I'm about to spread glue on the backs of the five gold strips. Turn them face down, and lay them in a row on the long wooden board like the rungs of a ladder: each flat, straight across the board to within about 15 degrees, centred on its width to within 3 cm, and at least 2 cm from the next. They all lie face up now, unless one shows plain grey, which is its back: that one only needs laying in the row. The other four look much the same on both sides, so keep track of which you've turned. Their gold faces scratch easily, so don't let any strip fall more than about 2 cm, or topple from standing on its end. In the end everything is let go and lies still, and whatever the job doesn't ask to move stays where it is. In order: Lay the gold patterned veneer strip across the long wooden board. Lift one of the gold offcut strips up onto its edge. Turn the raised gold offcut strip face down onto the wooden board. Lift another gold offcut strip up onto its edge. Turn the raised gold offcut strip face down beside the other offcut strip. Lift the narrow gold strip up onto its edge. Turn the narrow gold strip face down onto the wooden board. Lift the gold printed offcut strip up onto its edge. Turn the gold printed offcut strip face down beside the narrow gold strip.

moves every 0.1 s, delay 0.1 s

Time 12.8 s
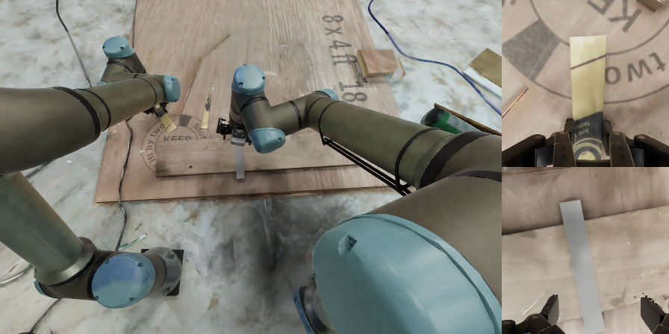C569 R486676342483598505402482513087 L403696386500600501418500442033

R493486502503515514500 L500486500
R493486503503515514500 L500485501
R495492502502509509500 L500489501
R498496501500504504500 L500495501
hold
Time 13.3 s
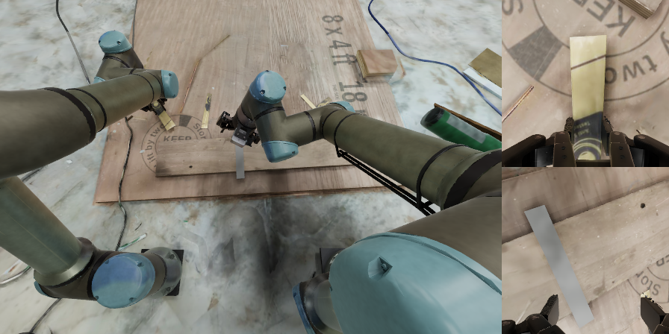C569 R483671343467593513412464530087 L403691386500600500418500442033

hold
hold
hold
R495498502501504503500 L504496498
R489496504501507507500 L508494496
R485496505502510509500 L511493494498501496490
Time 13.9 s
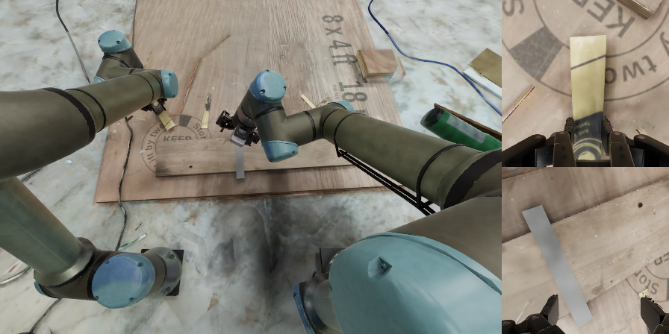C569 R482670344465592515413462532087 L403690386500600501418501442033

R485497505501510509500 L512494494497503491490
R485497504502510509500 L512493494496504488490
R485497504501510509500 L512494494496504488490
R484498504502510509500 L512494494495504488490
R485499505501510509500 L512495494495504487490
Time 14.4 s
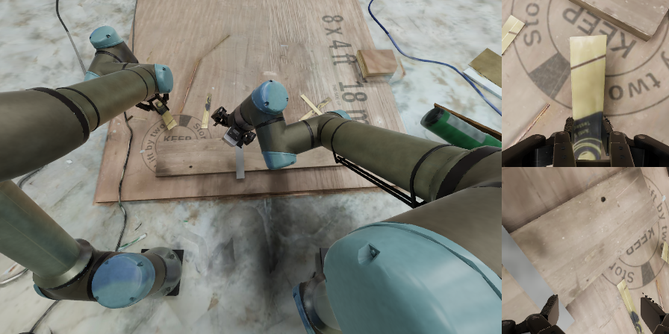C569 R475668346455586524426449544087 L409687383515599495416510446033

R485500504502510510500 L512495493495504487490
R485500504501510510500 L511495493496504488490
R484500504502510509500 L511495494496504488490
R484500505501509509500 L512495494496504488490
R485500505502509509500 L512494494495504488490
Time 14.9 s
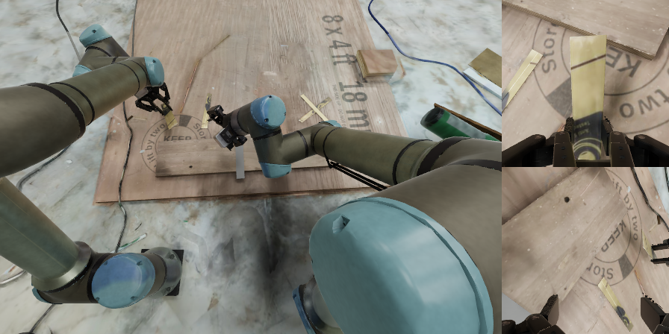C569 R468668349447578534442437553087 L415684380534593487416523450033

R485500504501510510500 L512494493495504488490
R485500504502510509500 L511494494495504488490
R485500504501510509500 L512495494495504487490
R485500505502510509500 L512495494496504488490
R485500505501510509500 L511495494496504488490
